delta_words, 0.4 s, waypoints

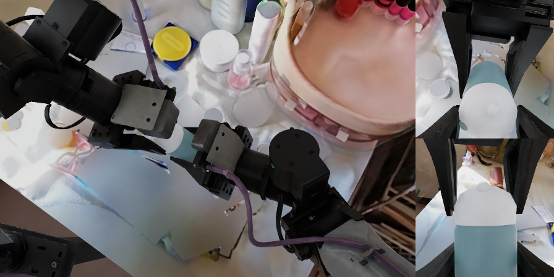R -34 542 130, -88 27 39, 39 -5 92, 44. L -65 507 141, 67 70 -23, -29 -4 -96, 45. Camera 704, 0 97 26, 100 0 0

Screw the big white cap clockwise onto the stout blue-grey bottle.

R right 0 tipaway 0 close 44 L near 1 tipaway 4 cw 4 tipright 1 close 45
